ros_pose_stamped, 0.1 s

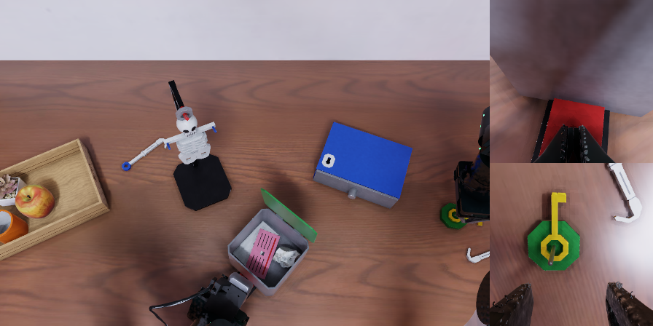R 328 -426 89, -9 -20 -98, -98 20 5, 49. L 185 21 26, 69 -43 -58, -53 -85 0, 0. Camera 74 -4 803, 44 1 -90, 0 -100 -1
right_pose: {position: {x: 0.3278, y: -0.4264, z: 0.0886}, orientation: {x: 0.630, y: -0.769, z: 0.051, w: 0.098}}
right_gripper: {position: 0.0493}
left_pose: {position: {x: 0.1849, y: 0.0209, z: 0.0264}, orientation: {x: 0.855, y: -0.245, z: 0.440, w: 0.127}}
left_gripper: {position: 0.0000}

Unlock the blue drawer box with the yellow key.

right_pose: {position: {x: 0.3371, y: -0.4384, z: 0.0897}, orientation: {x: 0.610, y: -0.782, z: 0.075, w: 0.102}}
right_gripper: {position: 0.0487}
left_pose: {position: {x: 0.1846, y: 0.0210, z: 0.0263}, orientation: {x: 0.855, y: -0.246, z: 0.439, w: 0.127}}
